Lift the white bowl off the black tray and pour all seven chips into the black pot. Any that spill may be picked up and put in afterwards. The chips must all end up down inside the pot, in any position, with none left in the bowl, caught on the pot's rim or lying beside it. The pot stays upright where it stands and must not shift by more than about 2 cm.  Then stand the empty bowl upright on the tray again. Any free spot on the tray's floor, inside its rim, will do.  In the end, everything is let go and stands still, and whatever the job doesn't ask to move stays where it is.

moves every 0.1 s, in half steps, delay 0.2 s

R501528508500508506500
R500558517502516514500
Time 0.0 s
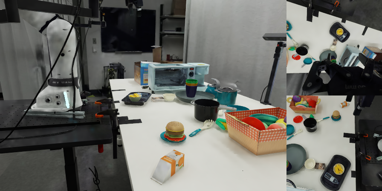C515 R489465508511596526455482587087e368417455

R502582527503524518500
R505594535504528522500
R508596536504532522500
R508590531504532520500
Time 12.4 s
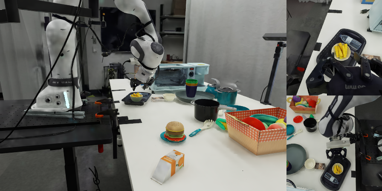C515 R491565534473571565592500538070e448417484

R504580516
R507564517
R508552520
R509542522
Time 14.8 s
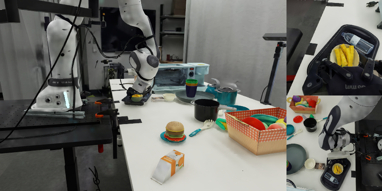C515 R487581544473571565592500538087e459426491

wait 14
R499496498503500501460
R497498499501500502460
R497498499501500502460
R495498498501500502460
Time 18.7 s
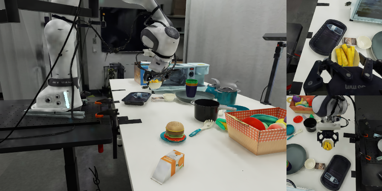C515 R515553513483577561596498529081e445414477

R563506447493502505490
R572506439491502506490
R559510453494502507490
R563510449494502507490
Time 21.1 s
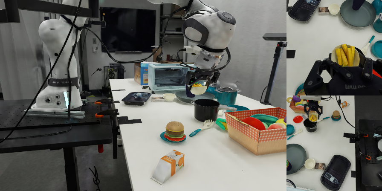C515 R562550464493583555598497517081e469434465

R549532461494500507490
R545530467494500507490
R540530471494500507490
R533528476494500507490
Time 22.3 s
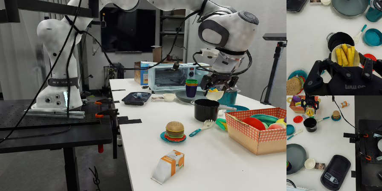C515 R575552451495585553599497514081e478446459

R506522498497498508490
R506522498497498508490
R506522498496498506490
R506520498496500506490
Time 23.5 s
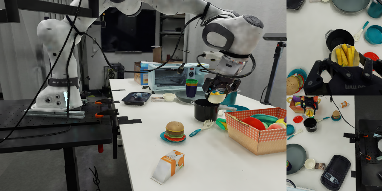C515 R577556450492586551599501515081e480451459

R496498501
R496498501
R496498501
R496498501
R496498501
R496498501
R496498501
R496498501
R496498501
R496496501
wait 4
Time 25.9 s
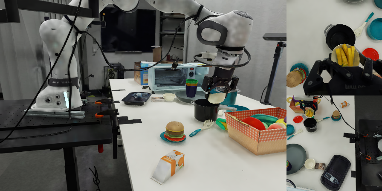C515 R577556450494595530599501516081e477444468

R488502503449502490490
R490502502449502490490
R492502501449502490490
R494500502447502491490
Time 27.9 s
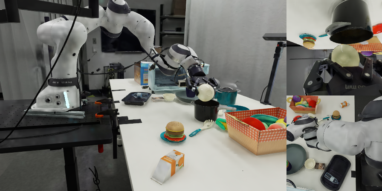C515 R571554456511549414599501513081e460464530

R527498504491498499490
R524496506494498500490
R521500509
R519504510
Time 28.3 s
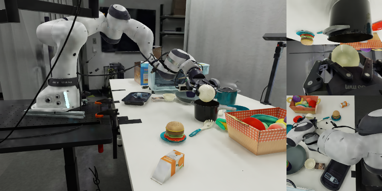C515 R572553456513541410599500514081e459471533

R514508507
R508510503
R503510501
R500508500
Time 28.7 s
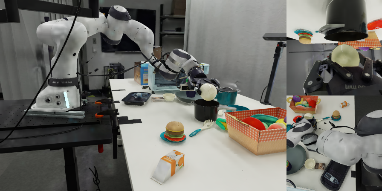C515 R575553457514539409599500515081e460472532

R498504501
R497500503
R497498503
R497500503
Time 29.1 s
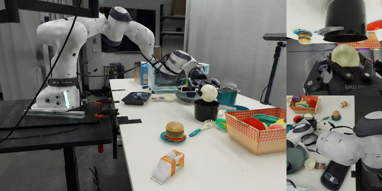C515 R575554457514539409599501515081e460474532

R496500501
R496500501
R496500501
R496498501
R496498501
R496498501
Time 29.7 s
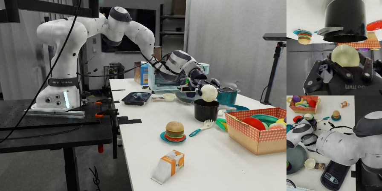C515 R575554457514539409599501515081e460474532

R496500501
hold
R497500497
R497500497
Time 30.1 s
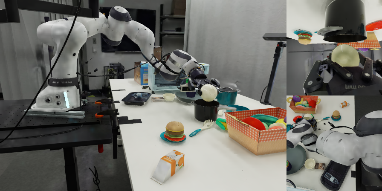C515 R575554458514539409599501515081e460473532

R497500497
hold
hold
hold
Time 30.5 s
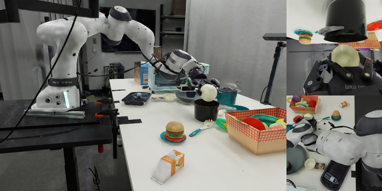C515 R575554457513539409599501515081e460472532

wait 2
R483494517516498502490
R464490534531498507490
R442486554545496510490
R425484567555496513490
R434490557545498510490
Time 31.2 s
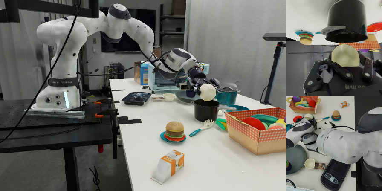C515 R573553459513544411599502516081e459468532

R426496558546500512490
R425502560546500512490
R436506550540500508490
R431504554540498508490
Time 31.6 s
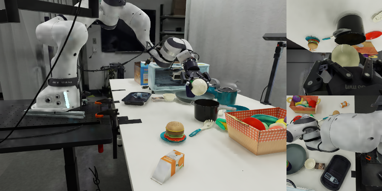C515 R565550468512562423598505519081e453451529

R426504558542500509490
R431504554540500508490
R428502557542500507490
R427502560544500508490
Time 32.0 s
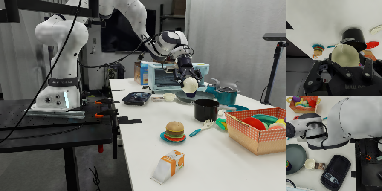C515 R556550476509575435597507521081e448438523

R429504554542502507490
R426504558542502509490
R424506558542502509490
R429506554540502508490
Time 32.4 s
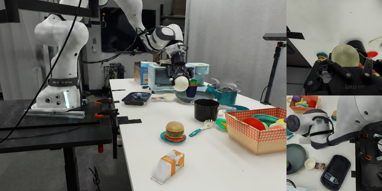C515 R546550485506586450597508525081e443428515

R427508555542504507490
R425508556542504509490
R432510551540504508490
R432510551540504508490
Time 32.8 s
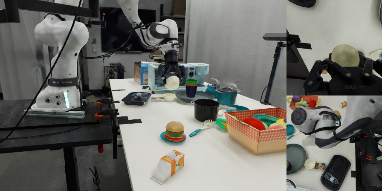C515 R536551495502594466596508528081e439420506

R432514551542504509490
R439514542538506508490
R438516540538506508490
R437518542540506510490
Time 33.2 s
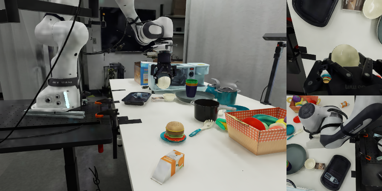C515 R525552505497599485594508532081e436414497

R445518535535508507490
R445522535538508508490
R441524537539508510490
R454524525532508509490
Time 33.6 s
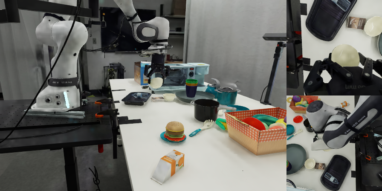C515 R515554514491600504593507535081e434412491

R454528525533508508490
R450532531539508510490
R464530517530508510490
R462534518532508511490
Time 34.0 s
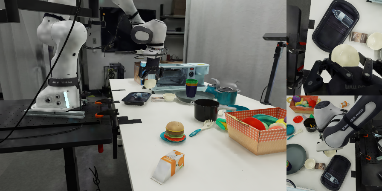C515 R506556523486596523593505538081e433411488

R460538523536508514490
R455546529543508517490
R457554526544506519490
R464564519544506519490
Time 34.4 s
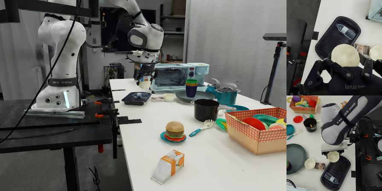C515 R498558530480589542592501540081e434411488

R472572516542506518490
R481584512527508513490
R493590509512510508490
R499590509500510506490
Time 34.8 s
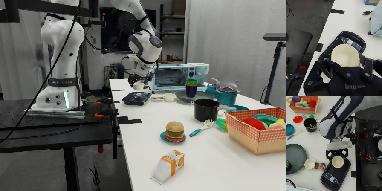C515 R489561536472573562590498543081e440414491

R503582507496510506490
R507574501495510504490
R514560492495512504490
R518556486495512504490
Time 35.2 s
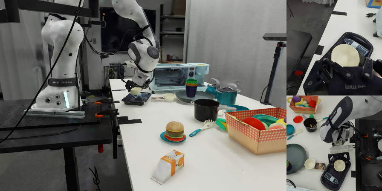C515 R484569540470569566590497544081e445419497

R521554483495514504490
R523554482495514504490
R520556481493514505490
R520558481493512505490
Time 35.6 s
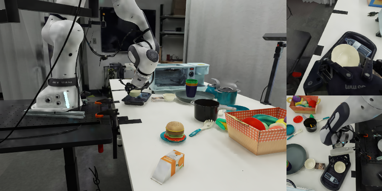C515 R484572541470569566590497544081e447421500

R520558481493512505490
R520554481495512504490
R520548479495514504490
R522544478495514504490
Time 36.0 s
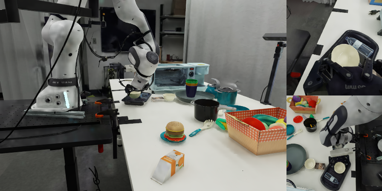C515 R483575542470569565590498544081e449423501

R522540478495514504490
R522536478494512502490
R520536479494512502490
R515534479494510502490
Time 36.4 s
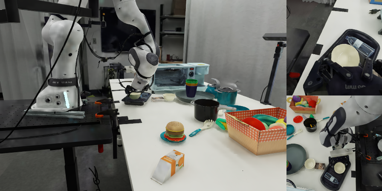C515 R484576542470569566590498543081e450424502

R510530481494506502490
R505520485496504501490
R501508493
R501500497
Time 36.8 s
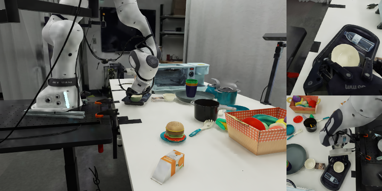C515 R486580540473570566592499539081e452426504

hold
hold
hold
R497500499498498501514
R497500499498498501507
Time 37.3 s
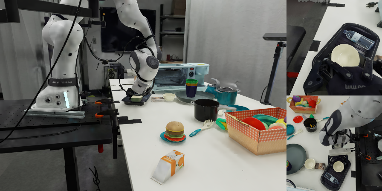C515 R486580539473570566592500538081e453427504

R498500501498498501506
hold
R501490493
R507482484
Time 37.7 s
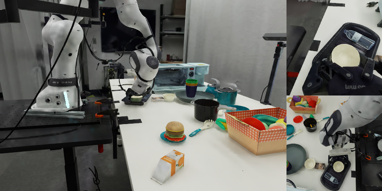C515 R486581539473570566592500539087e453427504

R512458465
R517434452
R521396444
R521366444503504503500
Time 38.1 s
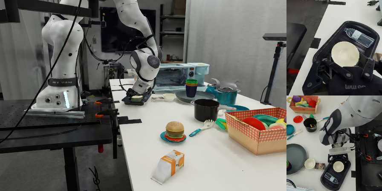C515 R488580536472572564592499540087e452426503

R507384463506506504500
R493412483508506503500
R480446497507504506500
R473472502505502507500
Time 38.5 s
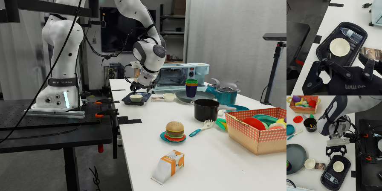C515 R494568528474573563592498540087e448420496

R475482502503502507500
R479484502503502507500
R486482502
R493482503
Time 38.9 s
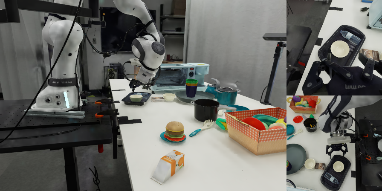C515 R492565527473572565592499539087e445417492

R499486503
R501492502
hold
hold
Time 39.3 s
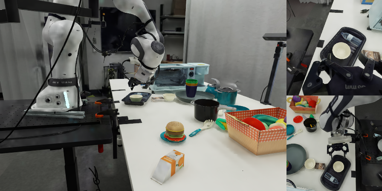C515 R491563527473570566592500539087e444416491

R500506500
R500506500
R502506499
R501506497
R501506497
R501506497
R501506497
R501506497
R502504499
R502504499
hold
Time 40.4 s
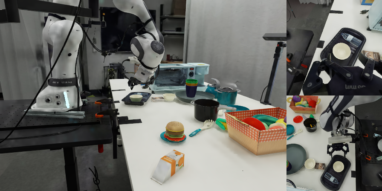C515 R490563527472570566592500538087e444416490

R504500500
R504500500
R504500500
R504500500
R504500500
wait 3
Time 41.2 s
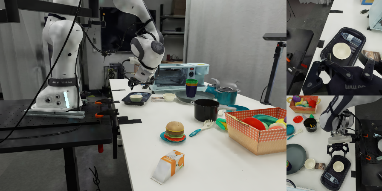C515 R491563527472570566592500538087e444416490

hold
hold
hold
hold
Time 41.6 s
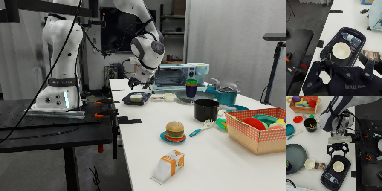C515 R491563527472570566592500538087e444416490

hold
hold
hold
hold
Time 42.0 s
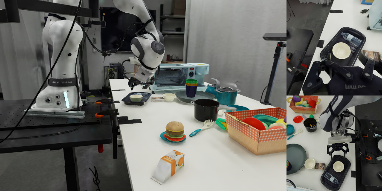C515 R491563527472570566592500538087e444416490

done
